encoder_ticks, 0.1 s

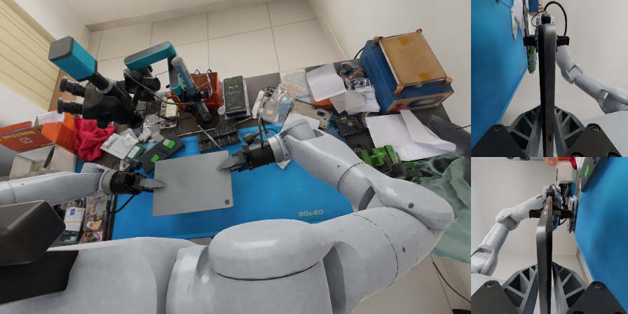R joints 106 35 -141 -84 75 59 73, 255 -88 128, -22 97 1, 0 1 -100, 10. L joints 19 -32 41 -88 -108 28 -73, 224 88 129, -23 -97 0, 0 0 100, 10. Camera 41 -209 709, 39 12 -91, -10 -98 -17
3250,2446,448,1096,2904,2715,2876,10,2268,1681,2515,1051,815,2370,1223,10

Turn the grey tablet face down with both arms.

3249,2445,449,1095,2905,2714,2875,9,2268,1681,2515,1051,815,2370,1223,0
